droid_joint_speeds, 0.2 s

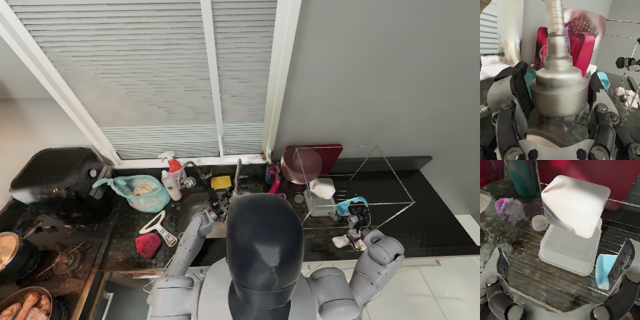R joints -95 -69 150 -119 -14 -47 73, 357 -453 188, 90 35 -27, 37 -93 2, 121. L joints 75 -67 -67 -99 50 -37 11, 443 33 209, 47 -79 40, -88 -44 18, 63. Camera -51 41 1078, 63 -2 -77, -4 -100 -1

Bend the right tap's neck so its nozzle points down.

[0.00, 0.00, 0.00, 0.00, 0.00, 0.00, 0.00, 0.00, -0.11, -0.14, 0.03, 0.20, 0.31, -0.03, 0.28, 0.82]
